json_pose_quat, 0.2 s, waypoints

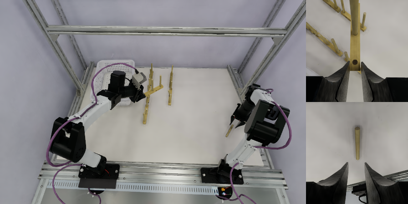R 269 -412 63, -2 1 -100, -58 -82 0, 26. L 363 100 195, 51 -72 -47, -81 -58 1, 18. Camera -181 15 928, 56 3 -83, 4 -100 -1
{"right": {"position": [0.269, -0.412, 0.063], "rotation": [0.003, -0.953, 0.304, 0.011], "gripper": 0.026}, "left": {"position": [0.363, 0.100, 0.195], "rotation": [0.239, 0.764, -0.388, 0.458], "gripper": 0.018}}

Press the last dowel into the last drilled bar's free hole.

{"right": {"position": [0.269, -0.415, 0.031], "rotation": [0.003, -0.953, 0.303, 0.008]}, "left": {"position": [0.363, 0.099, 0.195], "rotation": [0.236, 0.764, -0.389, 0.457], "gripper": 0.000}}
